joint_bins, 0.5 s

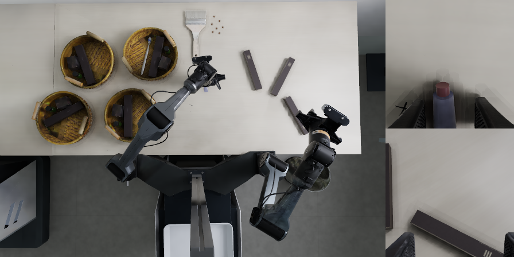R joints -32 45 -47 -4 58 5, 172 -429 269, 52 -38 -76, -60 -80 0, 56. L joints -43 145 -120 -2 68 -48, 365 -53 13, 4 -4 -100, 9 -100 5, 31. Camera 110 2 1146, 4 1 -100, -3 -100 -1

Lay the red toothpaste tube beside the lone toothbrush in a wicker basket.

128 128 128 128 128 128 144 128 126 131 128 126 127 49
